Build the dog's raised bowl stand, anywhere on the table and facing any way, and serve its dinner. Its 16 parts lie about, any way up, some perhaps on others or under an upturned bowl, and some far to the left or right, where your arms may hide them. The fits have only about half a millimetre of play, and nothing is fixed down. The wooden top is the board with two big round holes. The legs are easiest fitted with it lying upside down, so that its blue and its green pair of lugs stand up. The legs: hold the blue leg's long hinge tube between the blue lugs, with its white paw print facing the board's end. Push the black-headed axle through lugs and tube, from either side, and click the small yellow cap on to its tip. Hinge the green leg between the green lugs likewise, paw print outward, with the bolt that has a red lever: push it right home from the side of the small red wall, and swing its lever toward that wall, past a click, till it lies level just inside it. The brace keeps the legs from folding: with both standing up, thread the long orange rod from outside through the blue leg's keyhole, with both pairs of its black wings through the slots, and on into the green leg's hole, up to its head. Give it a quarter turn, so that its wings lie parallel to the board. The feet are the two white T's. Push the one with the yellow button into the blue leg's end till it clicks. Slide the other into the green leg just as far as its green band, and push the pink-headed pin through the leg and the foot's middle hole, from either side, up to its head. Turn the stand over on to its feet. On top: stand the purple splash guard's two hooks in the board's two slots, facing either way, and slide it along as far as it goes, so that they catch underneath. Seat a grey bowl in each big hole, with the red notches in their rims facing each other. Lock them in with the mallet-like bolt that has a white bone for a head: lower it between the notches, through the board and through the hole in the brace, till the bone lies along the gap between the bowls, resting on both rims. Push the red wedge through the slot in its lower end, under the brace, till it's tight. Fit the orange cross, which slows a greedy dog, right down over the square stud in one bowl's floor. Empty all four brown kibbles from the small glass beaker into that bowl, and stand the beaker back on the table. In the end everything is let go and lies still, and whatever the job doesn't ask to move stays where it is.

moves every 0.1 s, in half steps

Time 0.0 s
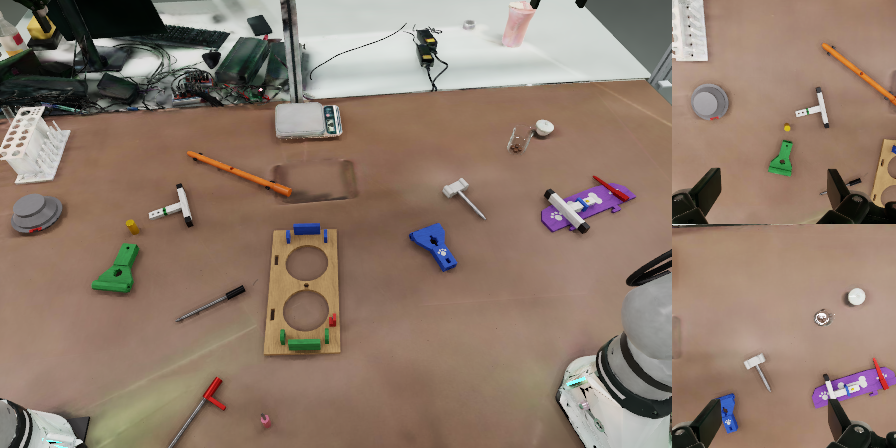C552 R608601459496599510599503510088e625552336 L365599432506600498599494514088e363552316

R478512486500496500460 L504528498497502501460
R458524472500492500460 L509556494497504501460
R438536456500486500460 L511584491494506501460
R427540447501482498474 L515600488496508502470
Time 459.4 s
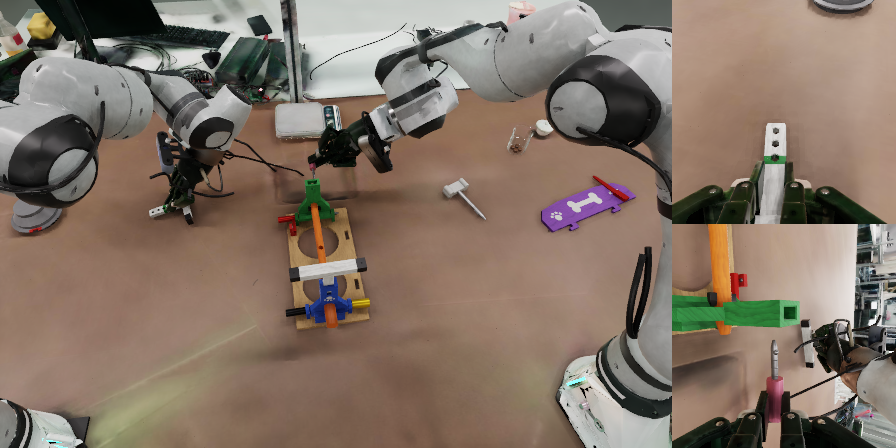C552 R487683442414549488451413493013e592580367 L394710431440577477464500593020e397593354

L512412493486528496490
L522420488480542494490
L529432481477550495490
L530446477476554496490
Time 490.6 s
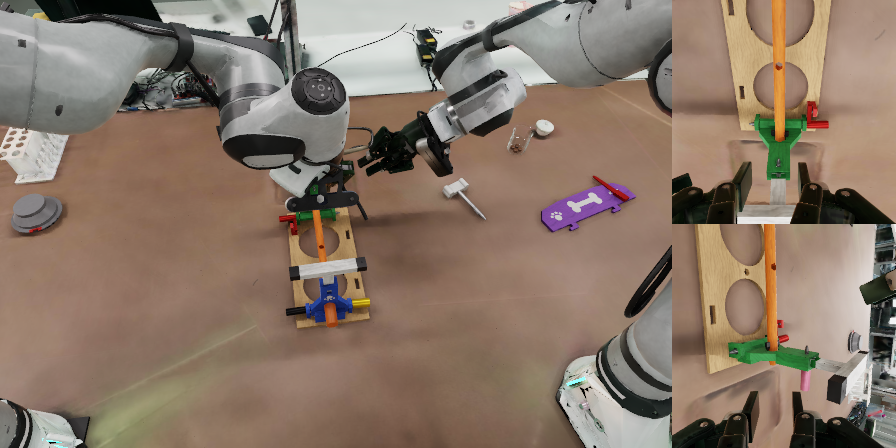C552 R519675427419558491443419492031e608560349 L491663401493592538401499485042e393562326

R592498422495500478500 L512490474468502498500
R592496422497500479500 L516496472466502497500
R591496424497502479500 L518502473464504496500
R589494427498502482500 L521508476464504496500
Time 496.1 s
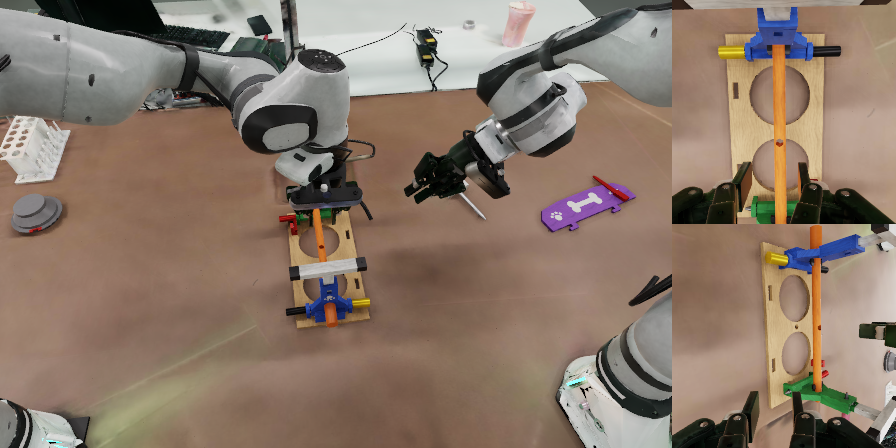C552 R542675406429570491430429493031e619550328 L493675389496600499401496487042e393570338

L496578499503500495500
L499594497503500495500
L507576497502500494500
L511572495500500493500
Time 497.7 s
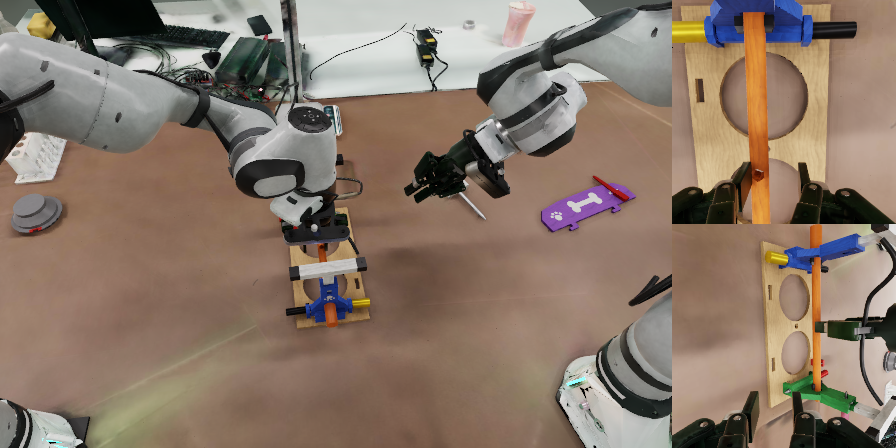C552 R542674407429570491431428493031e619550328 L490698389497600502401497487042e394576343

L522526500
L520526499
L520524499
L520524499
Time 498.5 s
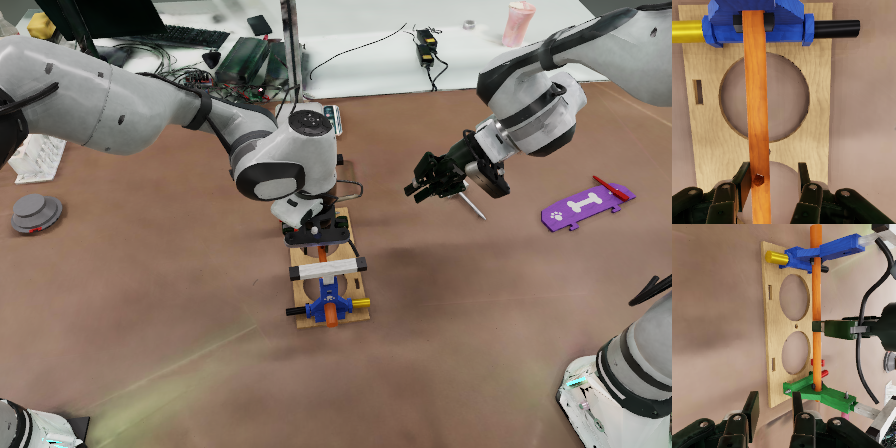C552 R542675407429570491431428493031e619550328 L490700388497600502401498488042e395576344

L519516500
L518510502
L514502504
L510496507
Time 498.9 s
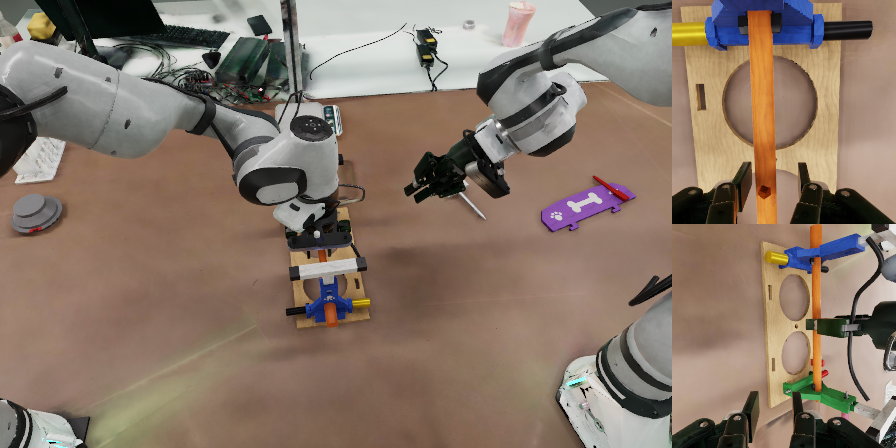C552 R542675407429570491431428493031e619550328 L492702388499600501401499488042e396578345

L506494506
L501496503
hold
L497500498
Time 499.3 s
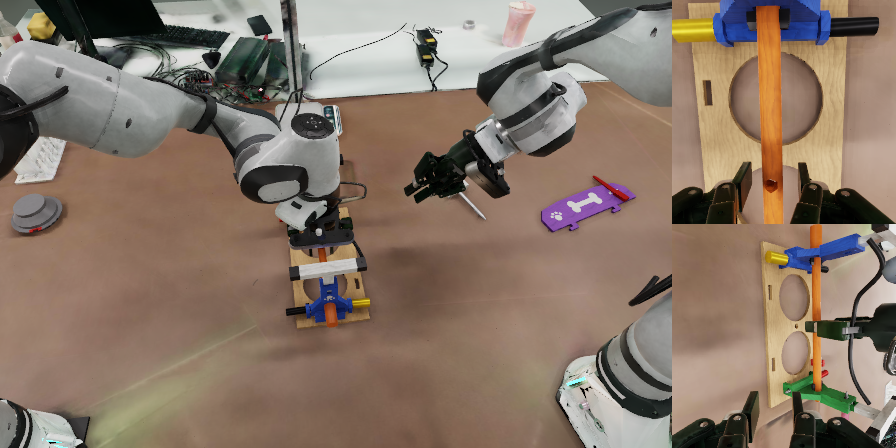C552 R542675407429570491431428493031e619550328 L493702389499600502401500488042e396579345

L497500498
L497500498
L495500497
L494500498
L496500499
L496500499
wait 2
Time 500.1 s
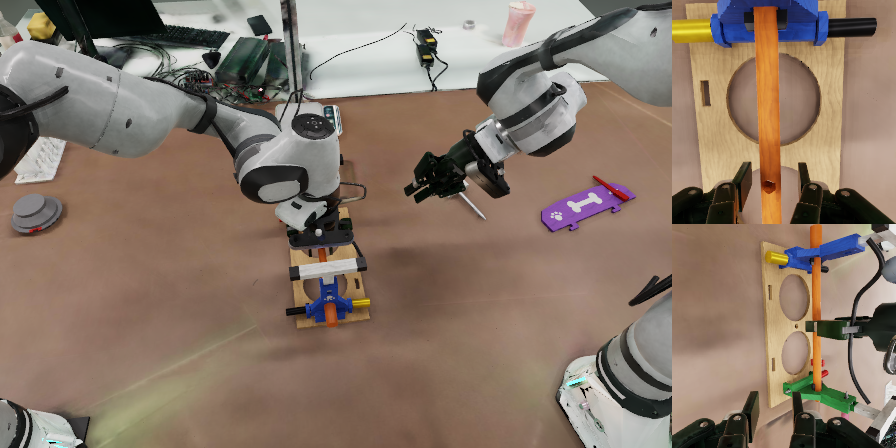C552 R542675407429570491431428493031e619550328 L492702388499600502401499488042e396579345

L498498499500500500460
L498498499500500500460
L498498499500500500460
L498498499500500500474
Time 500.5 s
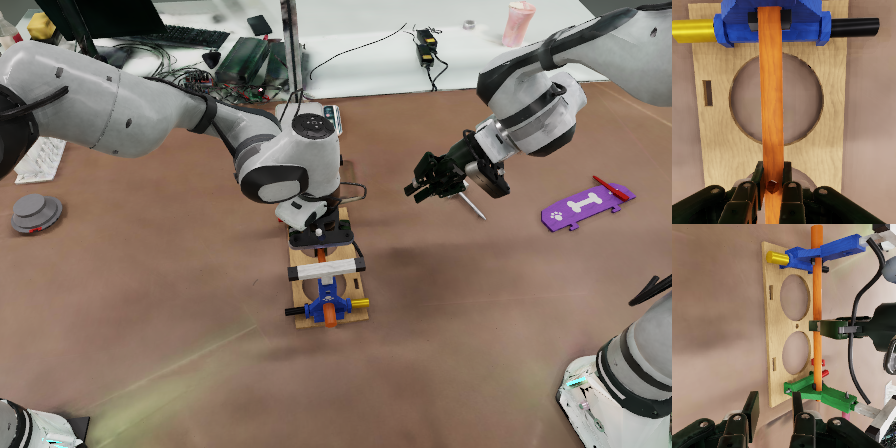C552 R542675407429570491431428493031e619550328 L492702388499600502401499488017e396579345

L498500499500500500483
L498500499500500500483
L498500499500500500483
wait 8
L498474499
L498448499
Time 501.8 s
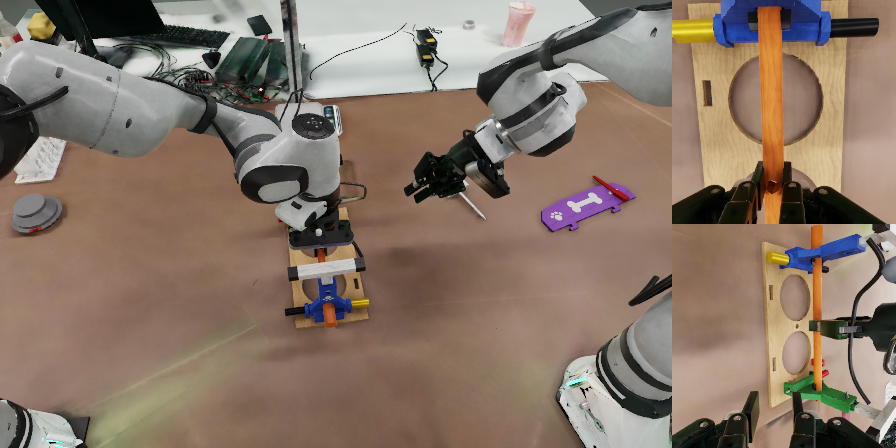C552 R542675407429570491431428493031e619550328 L492702388499600502401499488017e396579345

L498408496500488500490
L496370495498478499490
L494344487499466497490
L491332482502458497490
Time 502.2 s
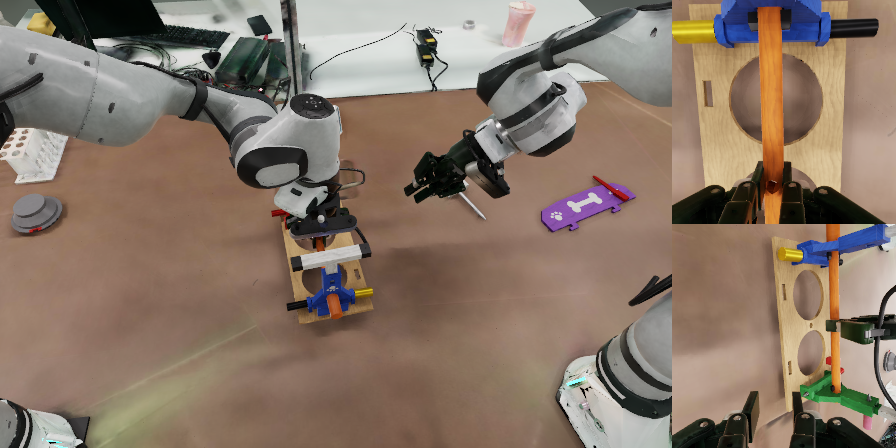C552 R542675407429570491431428493031e619550328 L492690388498600500403498478017e393573341

L485334471502454497490
L479342460502452497490
L475364457501460498490
L474380459501466498490
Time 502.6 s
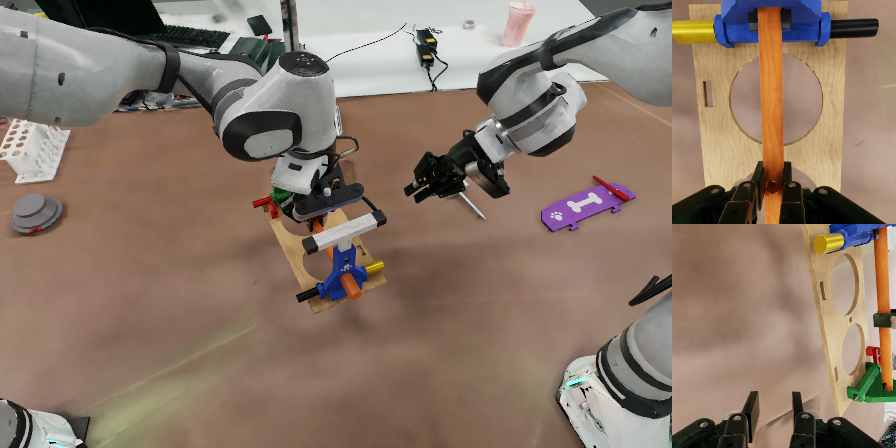C552 R542675407429570491431428493031e619550328 L490670384498600501410499457017e389564332

L481414471501478498490
L488442482501486496490
L497464491499494494490
L502474494499496494490
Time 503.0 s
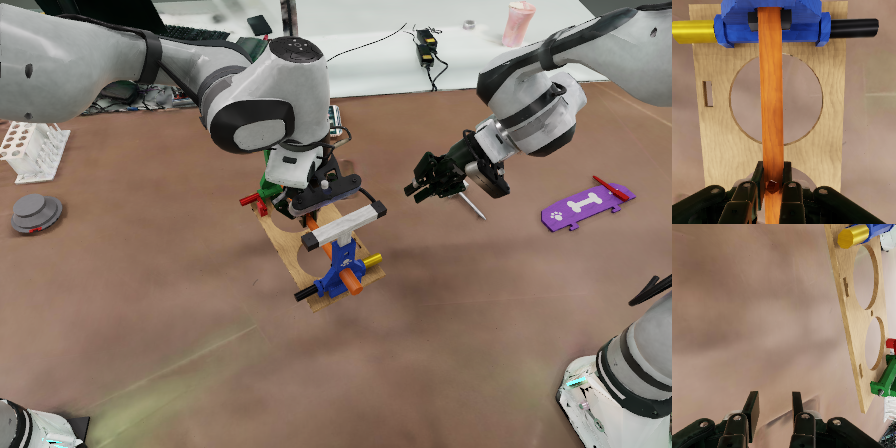C552 R542675407429570491431428493031e619550328 L487665381497600502413498451017e387560326

L505476496499496494490
L509472497499498494490
L510472499500498493490
L509474501
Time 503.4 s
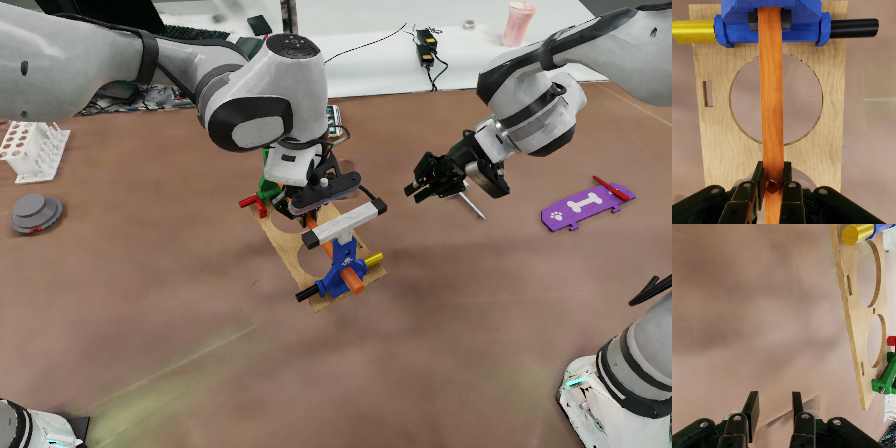C552 R542675407429570491431428493031e619550328 L488663380499600500414499450017e387559326

L505482503
L502492504
hold
L500508500
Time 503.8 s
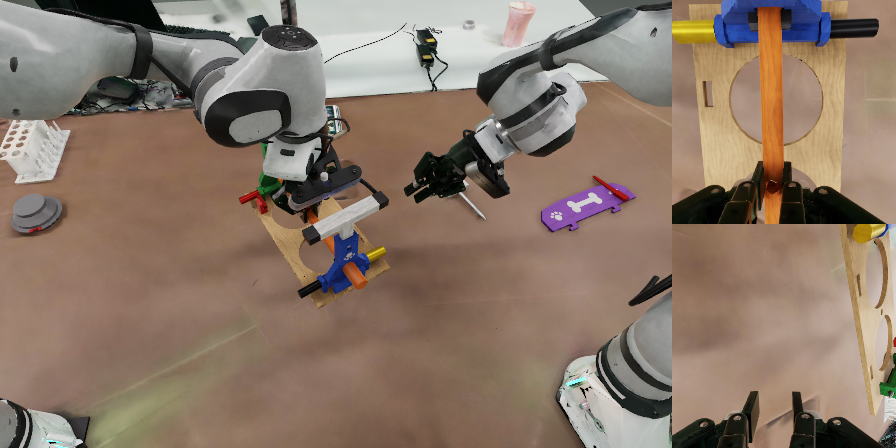C552 R542675407429570491431428493031e619550328 L488660381500600502414501449017e386558324

L500508500
L500508500
L502506501
L502504501
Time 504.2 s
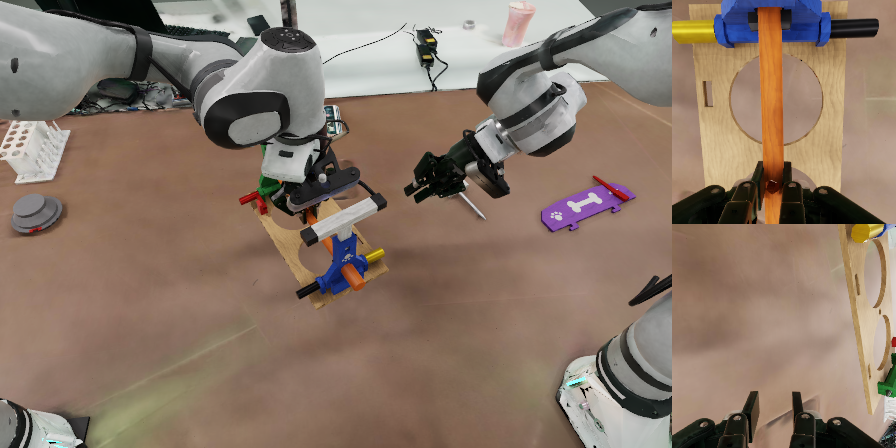C552 R542675407429570491431428493031e619550329 L488661381500600501413500450017e386558324

R488498499497498508500
R478498497495494516500
R464500496492486526500
R461504498490482534500
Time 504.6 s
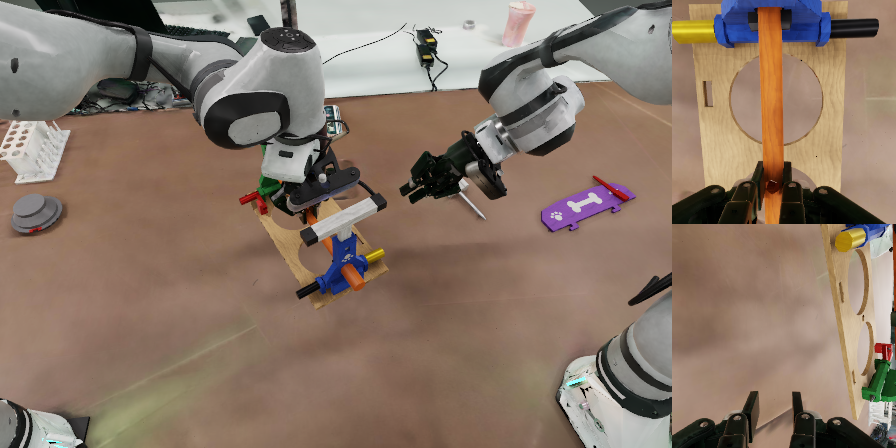C552 R538673405423563486438422492031e619551331 L488661381500600501413501450017e386558324

R460510502487480537500
R462514506486480539500
R464516507485478541500
R463514505485478541500
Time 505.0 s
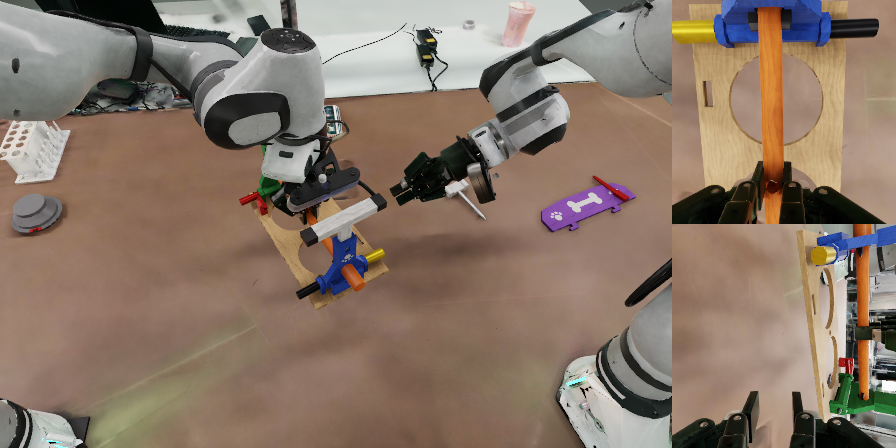C552 R532672403414544474457410491031e615555343 L488661381500600501413500450017e386558324

R463514502485478541500
R464514500485478541500
R462514496485478538500
R461514493485478538500
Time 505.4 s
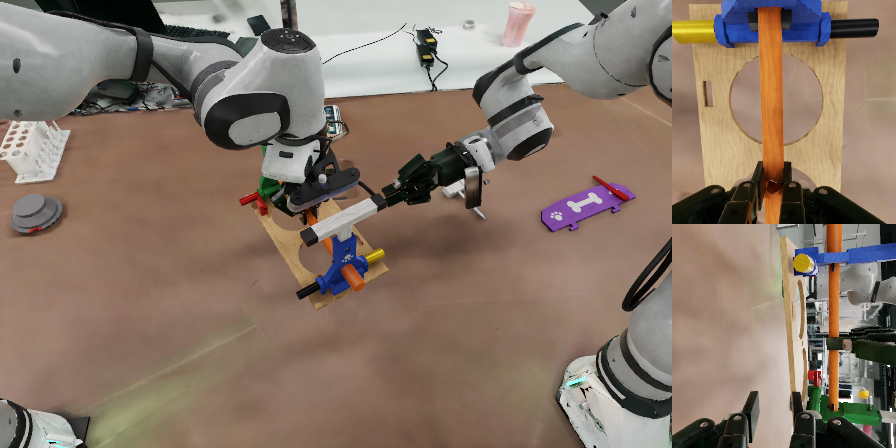C552 R527672403410522462479402494031e612563357 L488662381500600501413500450017e386558324

R456514487485476538500
R455512485486478536500
R464514486488482528500
R468514486492488516500
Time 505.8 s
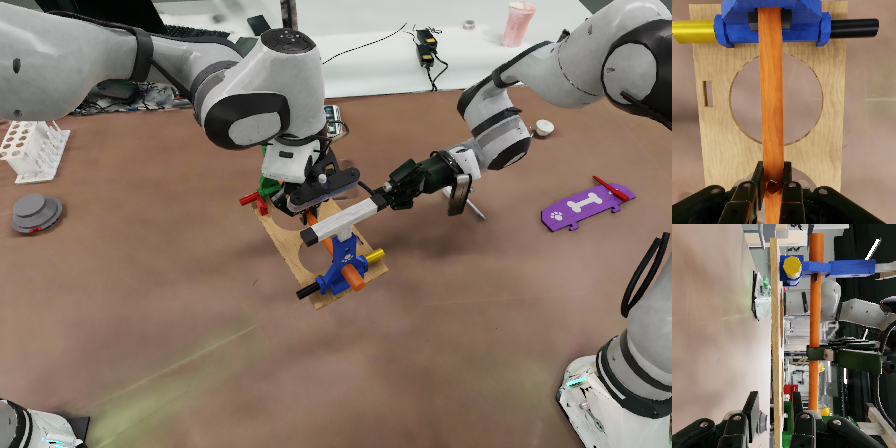C552 R521672401412503453498400498031e609572368 L488662381500600501413500450017e386558324

R476512486494494506500
R478506486
R481502482
R483502482498496499500
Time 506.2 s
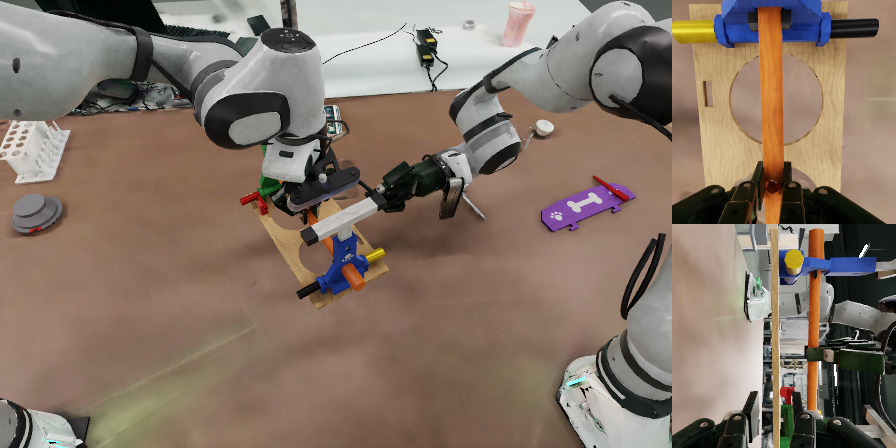C552 R517672400412499452501400500031e608575371 L488661381500600501413501450017e386558324

R483506479
R483508479
R486512481499496494500
R491514485499498494500
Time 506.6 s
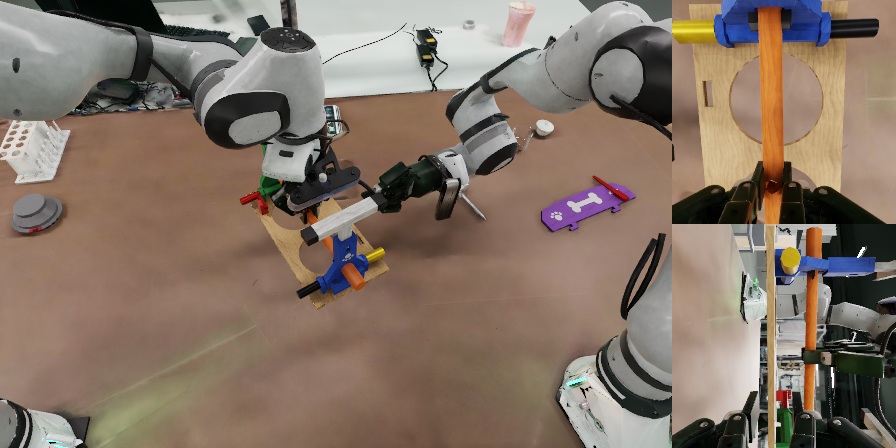C552 R516671399413498451503400500031e607575371 L488661381500600501413501450017e386558324

R494516487499498494500
R496516488497498493500
R497516486497498493500
R497516486497498493500
R497516486497498493500
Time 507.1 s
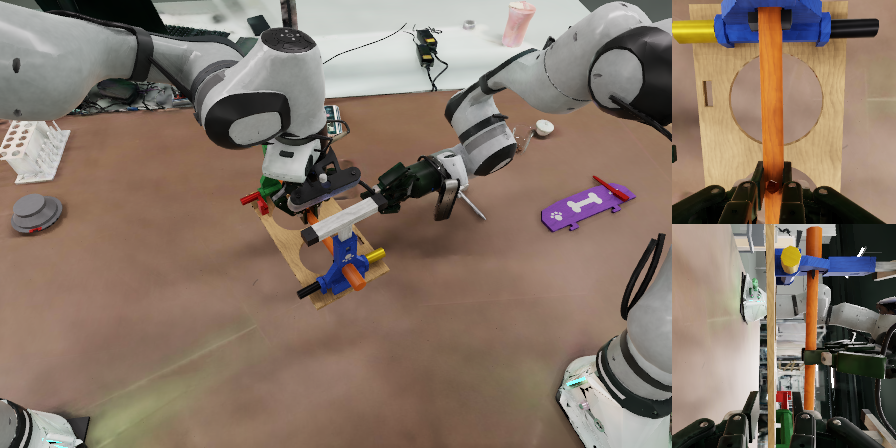C552 R515672398413498451502400500031e607576371 L488661381500600501413501450017e386558324

R498516489499498494500
R502510494499498494500
R504506498
R507500500
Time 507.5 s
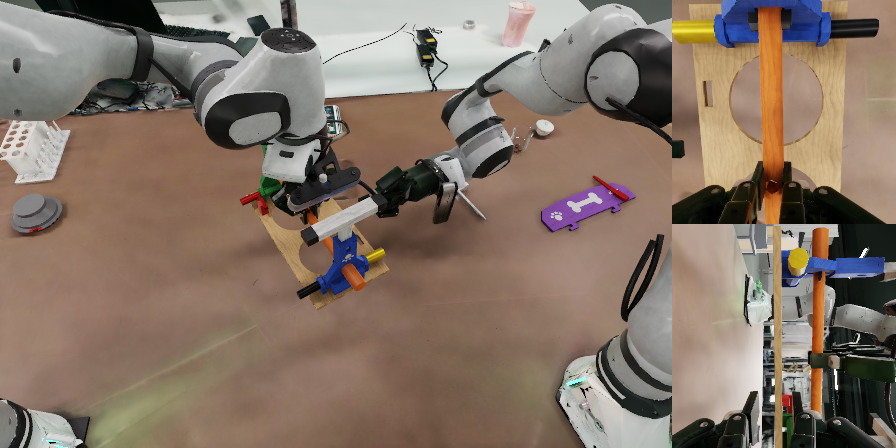C552 R514673397413499450501400500031e606576371 L488661381500600501413501450017e386558325

R507498500
R504498498
R502496497
R501496496
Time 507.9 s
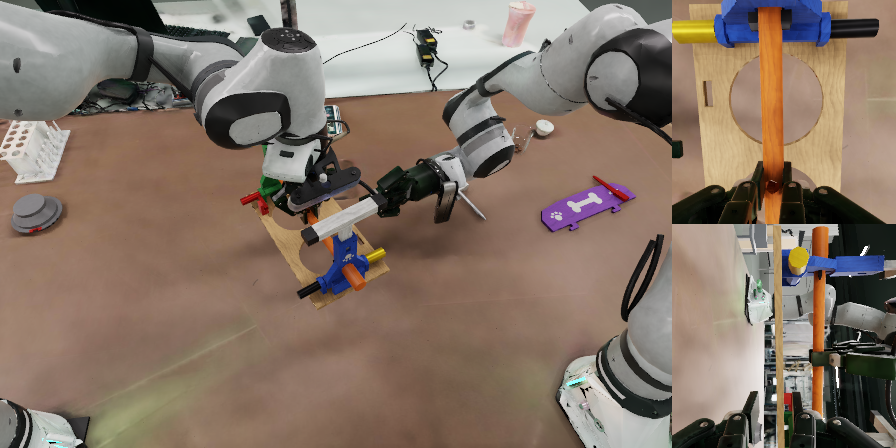C552 R515674398413500450500400501031e606576371 L488661381500600501413501450017e386558325

R501496496
R502496497
R502496497
R502496497
R502496497
R502496497
R502498497
R502498497
R502500497
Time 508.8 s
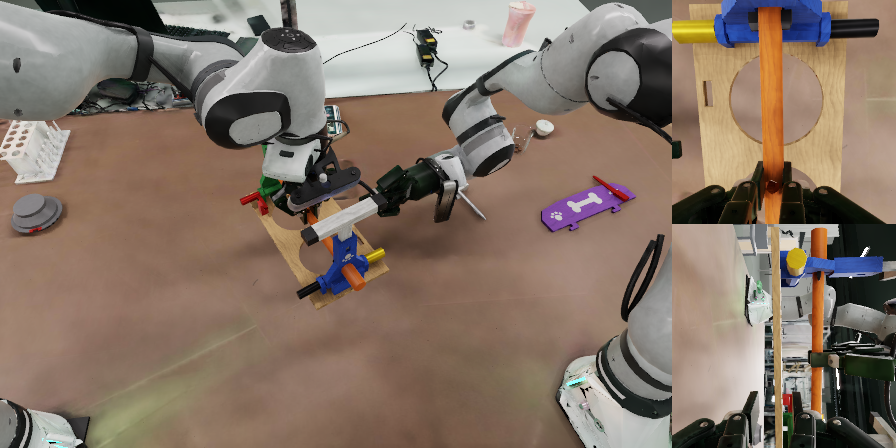C552 R515673398413500450500400500031e606576370 L488661381500600501413500450017e386558325

hold
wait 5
R482498491
R466498480499500497500
R449496471
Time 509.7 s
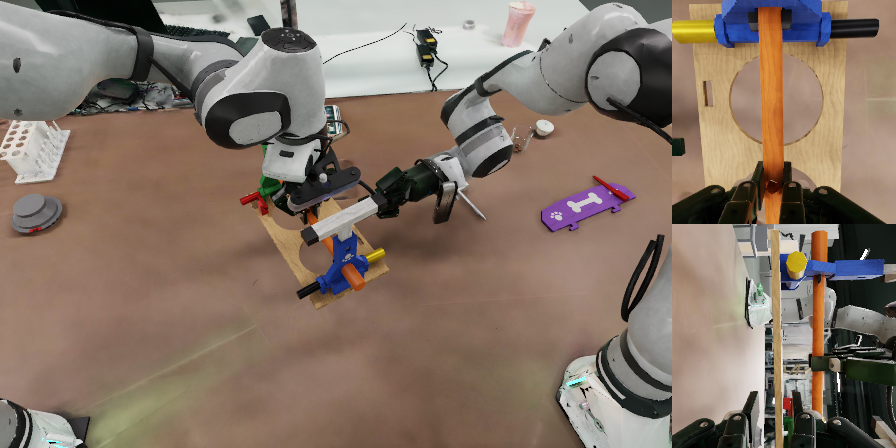C552 R513673395414500449499400501031e606575370 L488661381500600501413500450017e386558325

R441496470498500496500
R447496479
R452496490
R459496497497508501500
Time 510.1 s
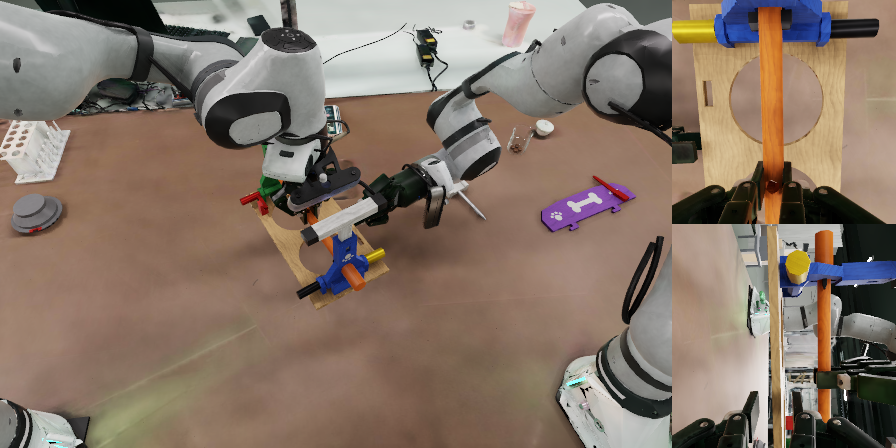C552 R507673390416502445497400500031e603575368 L488661381500600501413500450017e386558325

R463496502497510501500
R466496504497510501500
R469496503499510502500
R469496503498510503500
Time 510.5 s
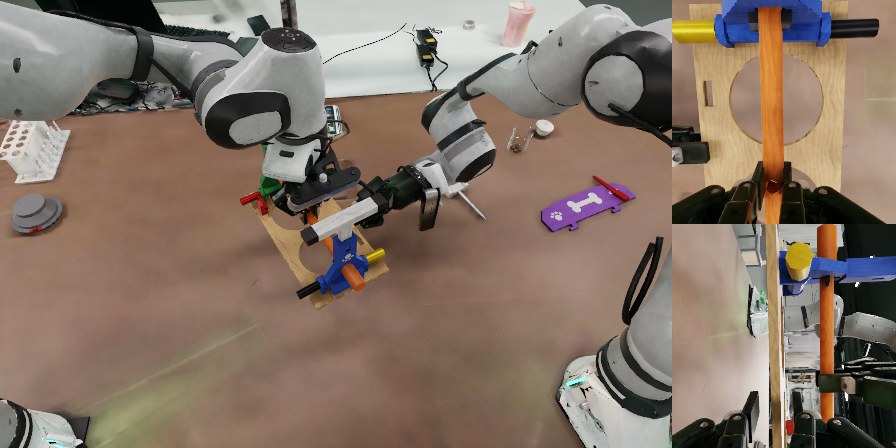C552 R505673389416503446497400500031e602575367 L488661381500600501413500450017e386558325

R471496505498510503500
R472496506498510503500
R474496507499508502500
R476496508499508502500
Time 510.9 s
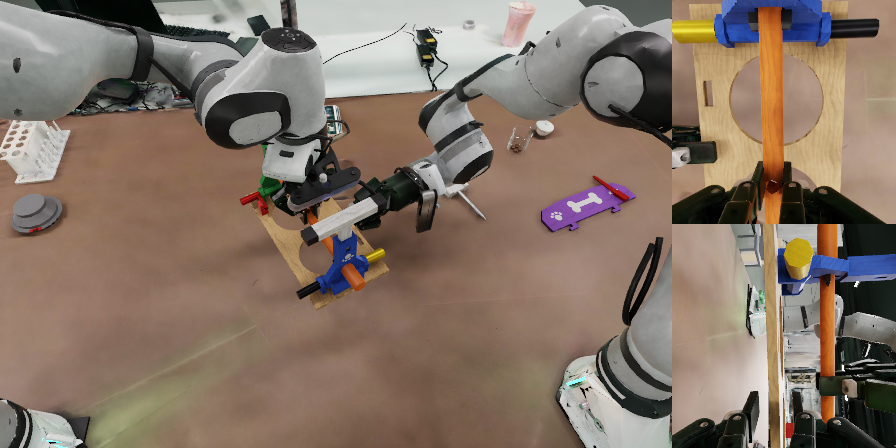C552 R503673387416503446497400500031e602575367 L488661381500600501413500450017e386558325

R476496508499510502500
R479496510498510503500
R481496511498510503500
R482496512498510503500
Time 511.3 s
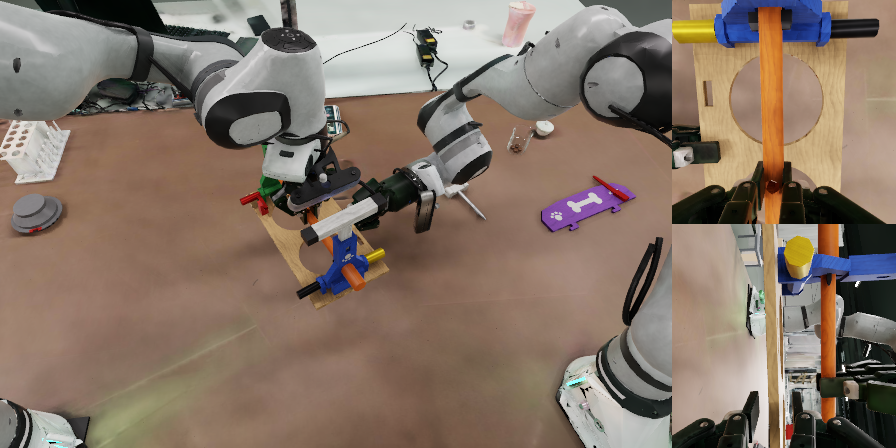C552 R502673387416503446497400500031e601574367 L488661381500600501413500450017e386558325

R482496512498510503500
R482496512498510503500
R486498507499506502500
R491500506
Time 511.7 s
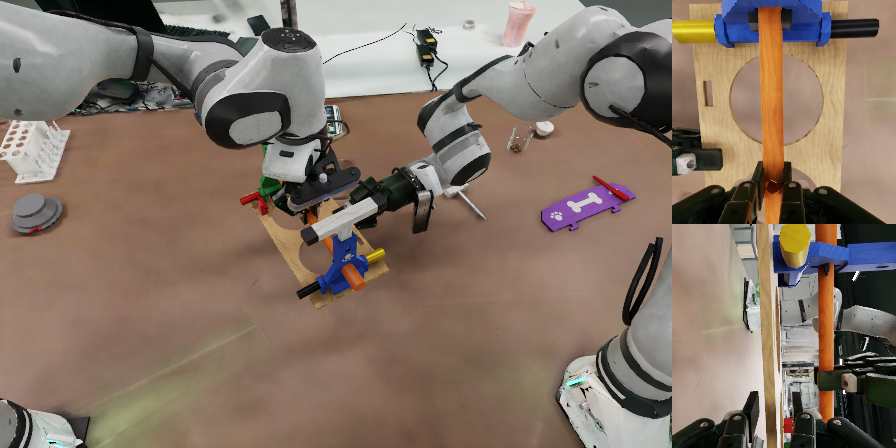C552 R501673388414501448497400501031e601574367 L488661381500600501413500450017e386558325

R495502504
hold
hold
hold
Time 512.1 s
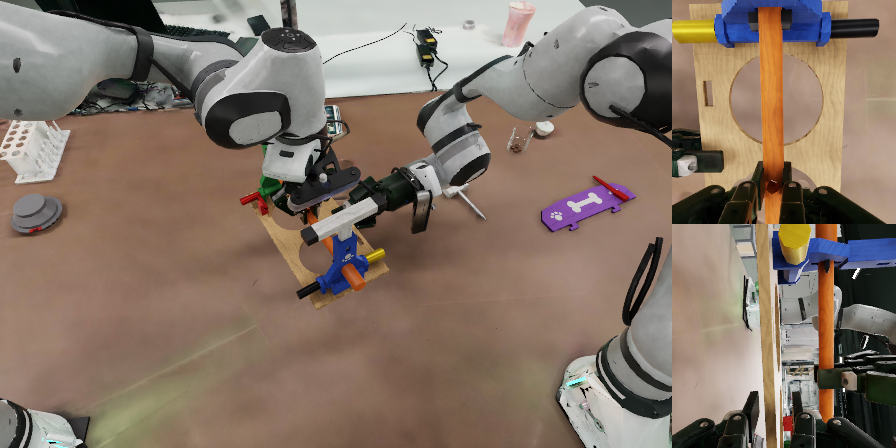C552 R500673389414501449497400501031e601574367 L488661381500600501413500450017e386558325

R500502500500500500469
R500502500500500500469
R500502500500500500470
R500502500500500500485
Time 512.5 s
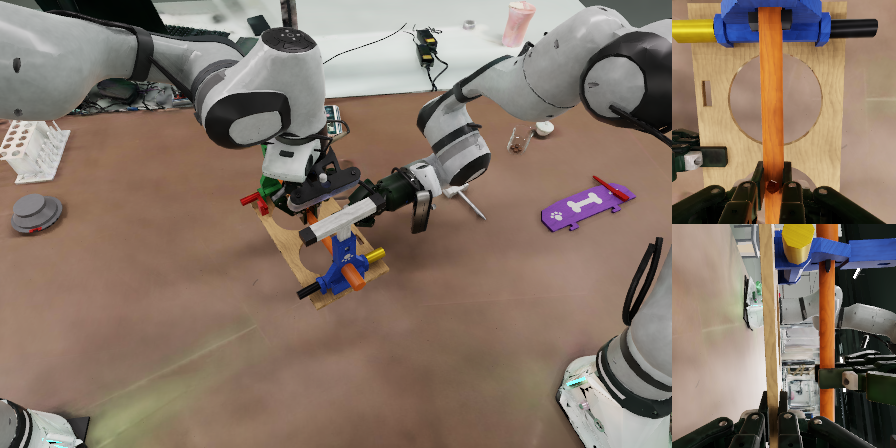C552 R500673389414502449497400501009e601574367 L488661381500600501413500450017e386558325

R500500500499500502491
R500500500499500502491
R500500500499500502491
hold
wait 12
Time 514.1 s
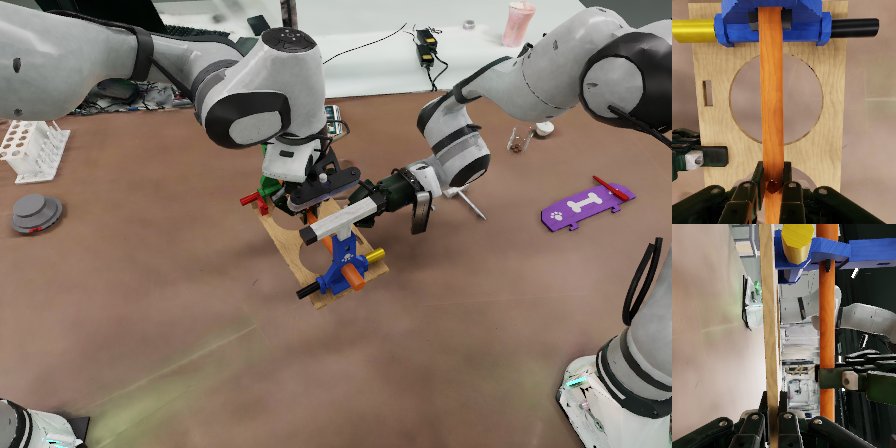C552 R500673389414501449498400502009e601575367 L488661381500600501413500450017e386558325

L500500500500500500525
L500500500500500500525
L500500500500500500525
L498502499499500502516
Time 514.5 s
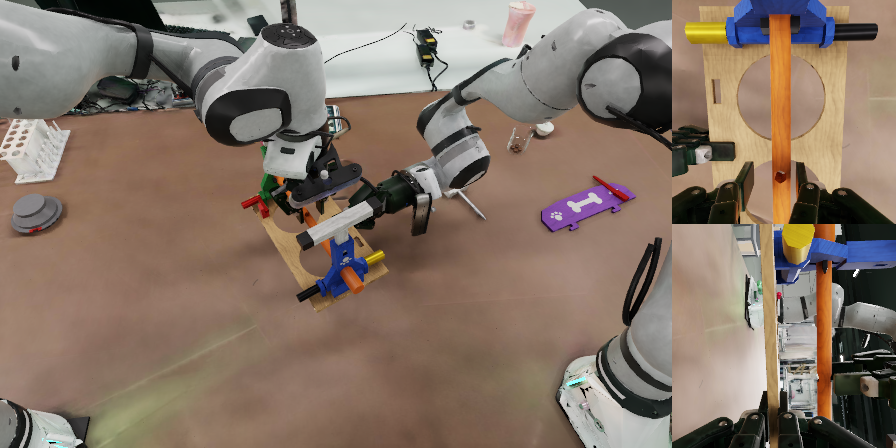C552 R501675388414502450497400502009e601575368 L489660382501600502413502450040e386558325

R499486502 L494510494
R498480503 L491514492
R498478503 L492514494
R499480502 L493512496
